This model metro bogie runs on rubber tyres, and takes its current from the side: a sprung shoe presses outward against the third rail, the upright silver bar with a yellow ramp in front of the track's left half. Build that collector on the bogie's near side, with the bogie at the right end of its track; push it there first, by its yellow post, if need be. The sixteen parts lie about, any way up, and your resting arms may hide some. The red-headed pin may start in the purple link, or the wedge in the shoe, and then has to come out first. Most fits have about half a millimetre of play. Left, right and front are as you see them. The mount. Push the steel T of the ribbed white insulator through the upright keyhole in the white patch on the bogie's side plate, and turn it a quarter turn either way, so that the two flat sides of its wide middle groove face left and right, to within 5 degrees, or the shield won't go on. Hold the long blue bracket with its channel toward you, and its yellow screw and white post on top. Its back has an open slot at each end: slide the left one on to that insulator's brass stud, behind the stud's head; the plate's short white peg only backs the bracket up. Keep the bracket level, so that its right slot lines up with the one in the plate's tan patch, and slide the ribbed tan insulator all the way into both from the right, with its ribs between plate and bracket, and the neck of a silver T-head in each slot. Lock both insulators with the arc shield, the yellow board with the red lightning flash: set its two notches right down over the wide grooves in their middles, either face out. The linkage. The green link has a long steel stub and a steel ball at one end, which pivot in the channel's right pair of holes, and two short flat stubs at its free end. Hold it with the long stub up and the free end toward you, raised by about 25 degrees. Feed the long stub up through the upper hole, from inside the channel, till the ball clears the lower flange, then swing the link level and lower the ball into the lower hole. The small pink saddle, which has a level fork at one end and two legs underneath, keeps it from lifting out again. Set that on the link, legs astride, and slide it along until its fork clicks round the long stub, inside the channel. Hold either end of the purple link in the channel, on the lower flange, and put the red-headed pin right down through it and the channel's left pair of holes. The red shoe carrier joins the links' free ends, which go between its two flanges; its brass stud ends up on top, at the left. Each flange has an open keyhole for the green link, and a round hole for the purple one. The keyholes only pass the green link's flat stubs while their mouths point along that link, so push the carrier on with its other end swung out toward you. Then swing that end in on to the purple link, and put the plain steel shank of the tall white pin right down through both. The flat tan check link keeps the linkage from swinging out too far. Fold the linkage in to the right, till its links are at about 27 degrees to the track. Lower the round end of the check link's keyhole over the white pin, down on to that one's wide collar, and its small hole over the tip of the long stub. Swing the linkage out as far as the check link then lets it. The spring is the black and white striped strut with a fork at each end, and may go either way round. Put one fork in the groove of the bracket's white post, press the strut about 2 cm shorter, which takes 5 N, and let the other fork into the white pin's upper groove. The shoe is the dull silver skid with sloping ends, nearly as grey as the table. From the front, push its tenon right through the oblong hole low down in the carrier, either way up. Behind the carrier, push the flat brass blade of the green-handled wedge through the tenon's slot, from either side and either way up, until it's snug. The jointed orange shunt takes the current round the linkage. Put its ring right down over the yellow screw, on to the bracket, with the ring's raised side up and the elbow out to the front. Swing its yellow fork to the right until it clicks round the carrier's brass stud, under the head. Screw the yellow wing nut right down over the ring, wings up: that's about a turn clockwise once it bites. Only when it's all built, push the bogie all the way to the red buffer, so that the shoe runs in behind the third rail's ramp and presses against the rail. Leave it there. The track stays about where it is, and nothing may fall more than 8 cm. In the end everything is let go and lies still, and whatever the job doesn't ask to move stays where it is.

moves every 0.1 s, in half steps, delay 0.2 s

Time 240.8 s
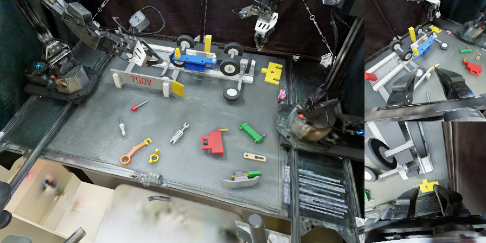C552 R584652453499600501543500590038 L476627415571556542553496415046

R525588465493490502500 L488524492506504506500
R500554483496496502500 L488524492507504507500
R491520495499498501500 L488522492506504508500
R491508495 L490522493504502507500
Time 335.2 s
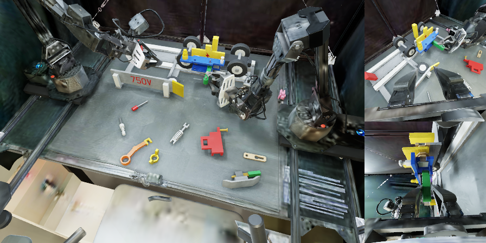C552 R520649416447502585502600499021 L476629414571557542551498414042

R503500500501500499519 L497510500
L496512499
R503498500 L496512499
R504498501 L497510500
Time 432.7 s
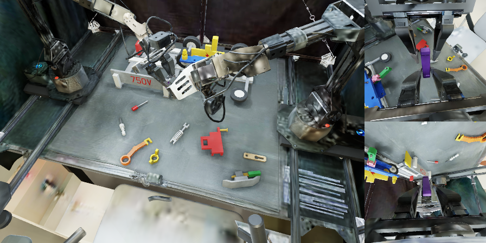C552 R491622377452573549431503427034 L489628380554569452431502427020

L503534500499498510490
L501536499499498510490
R500488492499498501500 L504534498496496510490
R501478484499496504500 L503534500496496510490
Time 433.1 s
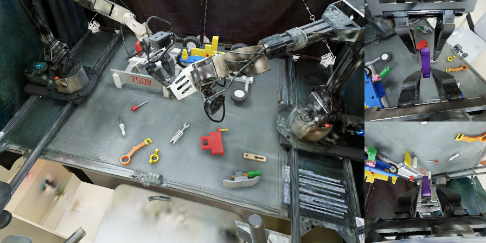C552 R490622377452573549431503427034 L489628380554569452431502427020

R502482486 L503534497497498509490
R503486489 L503536500499498510490
R501496496500498500500 L503534500499498510490
R503500500501500499500 L503534500499496510490
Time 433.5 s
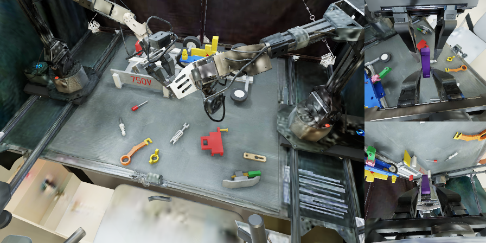C552 R490620376451573548432502427034 L489628380554569451431502427020

R502504504 L504534498497496509490
R502508507500502497500 L506534500497496509490
R502510504 L504534501497496509490
R502508504 L503536500499498510490
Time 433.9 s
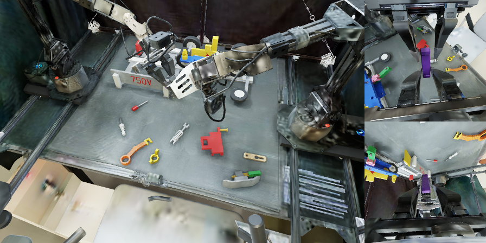C552 R490620376451573548431502427034 L489628380554569451431502427020

R500504503 L501534499499498510490
R500504500 L503536500499498510490
R501504501 L506534500497496509490
R501504501 L504534498497496509490
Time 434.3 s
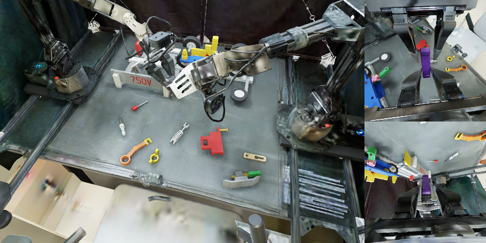C552 R490621377452573548431503428034 L488628380553569451431502428020

L504534498499496510490
R501504501 L504534498499498510490
R501504501 L503534500497498509490
R501504501 L504532498497496509490
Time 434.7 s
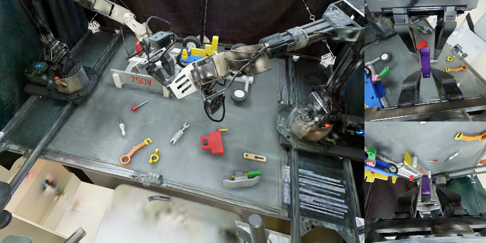C552 R490621377452573548431502428034 L488628380553569452431502427020

L504534498497496509490
L504534498499496510490
L503534500499498510490
L501536499499498510490
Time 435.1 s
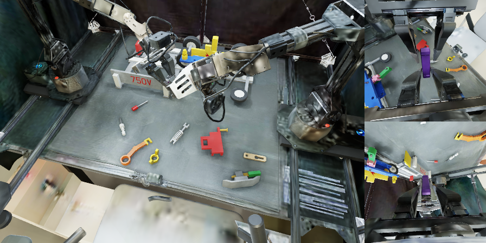C552 R490621377452573548431503428034 L489628380554569452431503427020

L504534498496496510490
L503534497496496510490
L503534497497498509490
L504534498499498510490
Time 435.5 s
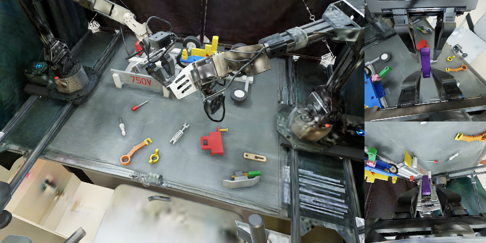C552 R490621377452573548431503428034 L489628380554569451431502427020

L503536500499498510490
R501502501501500499473 L503536500499496510490
R500500500500500500473 L504534498497496509490
R500500500500500500486 L504534498497496509490
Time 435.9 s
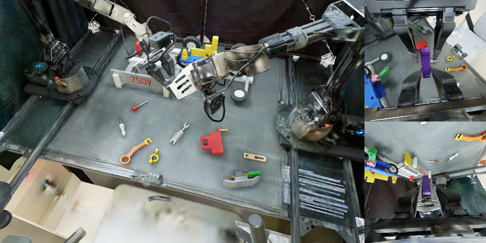C552 R491621377452573549431503428022 L488628380553569451431502428020

R500500500500500500487 L504534498497496509490
R499500499500500500487 L504534498496496510490
R500500500500500500487 L504534498496496510490
L506532500497496509490
L503534500496496510490
L504532498497496509490
L506532500497496509490
L504534498496496510490
L504534498496496510490
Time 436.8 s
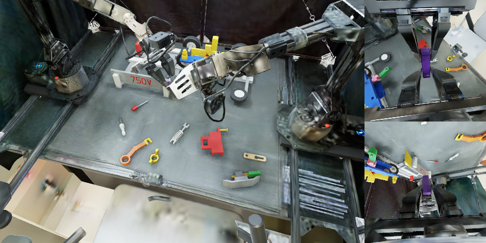C552 R491621377452573549431503428021 L488628380553569451431503428020

L504534498496496510490
L503534500496496510490
L503534497497496511490
L504532498496494510490
L503532497497496509490
L504534498497496509490
L504532498496496510490
L504532501496494510490
L506532500496494510490
L501532499497496509525
L499530499497496509525
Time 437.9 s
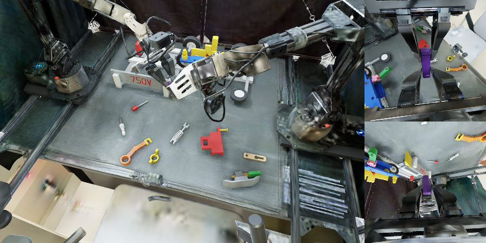C552 R491621377453573549431503428021 L488628380553569451431503428020

L492522509496496510518
L484512520499494510500
L477502527497494511500
L472498529499496510500
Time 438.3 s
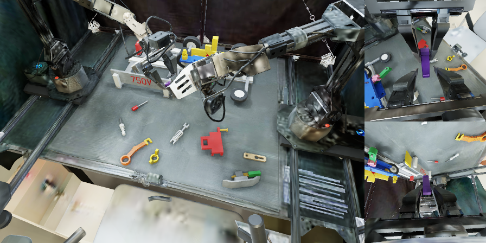C552 R491621377453573549431503428021 L487627381553569451431502428044

L474498528497496509500
L474502525496496510500
L486516512497498511500
L496524502497498511500
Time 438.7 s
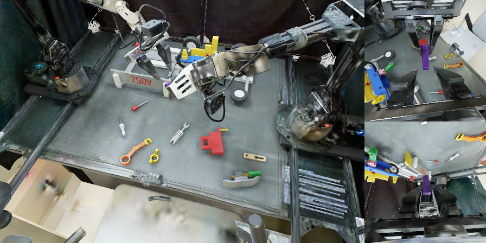C552 R491621377453573549431503428021 L483620386554569452431503427044

L501530496496498510500
L506526497497498509500
L503528497497498509500
L504530498497498509500
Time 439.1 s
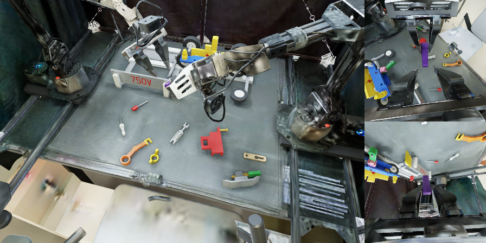C552 R491621377453573549431503428021 L482620387553570452431502427044

L506526497496496507500
L506528497497496509500
L506526497497496509500
L503528497497498509500
L504528496496498507500
L504528496495498509500
L503528497496498510500
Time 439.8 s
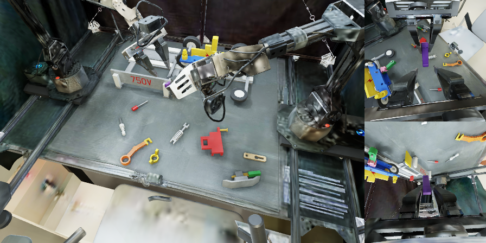C552 R491621377453573549431503428021 L482620387553570452432502427044

L504530498497498509500
L503530497497498509500
L504528498497498509500
L504530498497498509500
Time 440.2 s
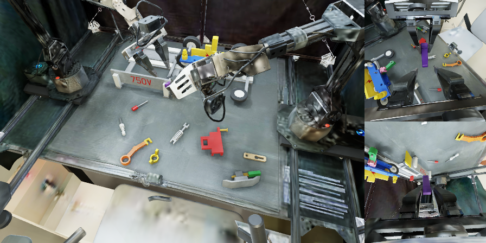C552 R491621377453573549431503428021 L482620386553570452431502427044

R517492505492514509490 L487550485506508514488
R537486510483528517490 L470570471513518518488
R554484516477540525490 L440600456529534525493
R561488517474546525490 L417624448542544529500
R561494517474548525490 L400632454552552530500
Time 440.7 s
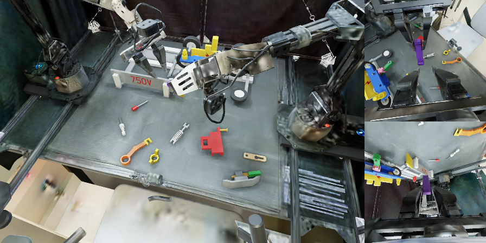C552 R495619378453573549421490439021 L477625384546575454424506435033

R563498518472548526490 L392630466556556528500
R564500517472548526490 L394626487560556527500
R563502518474550525490 L397624501561554525500
R564504520474552525490 L406614515564554522500
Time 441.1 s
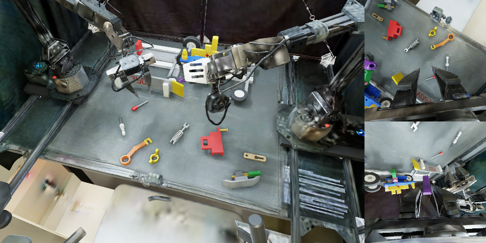C552 R504618381455574550411466469021 L461641377524592470406514468033

R563504518475550526490 L411604523564554520500
R563506518475550526490 L424588530567554514500
R561510517475552526490 L434578537565556510500
R561510517475552526490 L449564537565556504500
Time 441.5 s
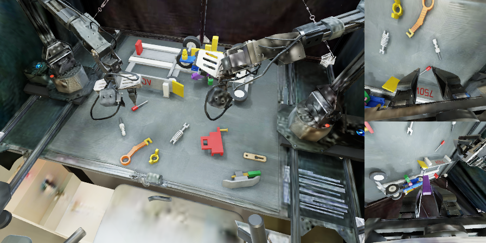C552 R516617384458574552416446509021 L447655380515599504402514512033

R561514514475552526490 L457554539566556500500
R561514514477552527490 L470542532566556494500
R561516514477552527490 L479532527565558490500
R561516514478550526490 L492526520559556487500
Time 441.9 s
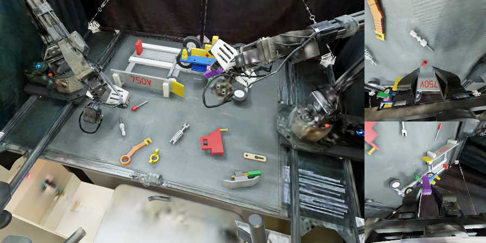C552 R524618386461575553433437539021 L442659384526592529411511545033

R558518511478550526490 L498524517555554486500
R557520513478552526490 L506540528539532493500
R558524511478552526490 L515556539525514499500
R557522513479552527490 L509546534513502504500
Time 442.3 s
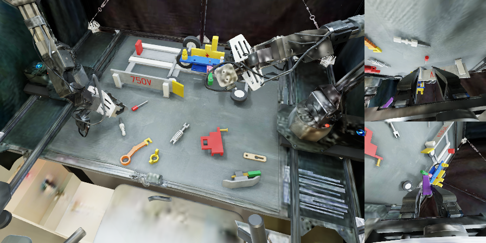C552 R534619388463576554462435566021 L443659384547578540431504572033

R557524513481552526490 L502530521507498504500
R554526510481552526490 L493524516506496506500
R554526510481552526490 L490524516509496505500
R551526510481552526490 L489526517509496505500
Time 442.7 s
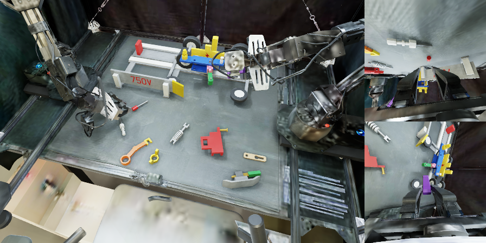C552 R543621389466576555499441581021 L446662385550577541433504574033

R548526510482552527490 L488526516507496507500
R541522512484550529490 L488526516507498507500
R534518513485548530490 L489524517509496505500
R524514515487546531490 L489524514509496505500
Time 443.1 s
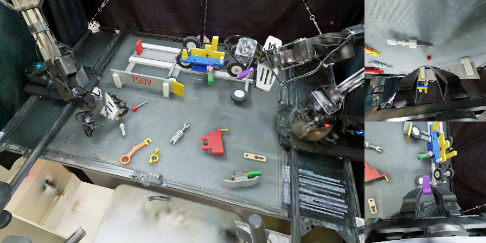C552 R551624391469577556537456582021 L446662385550577540433505574033

R520512516488546533490 L489524517509496505500
R512506517490544537490 L489526517507496507500
R508502518490544537490 L489526517507498507500
R502500518490540537490 L489524514507496507500
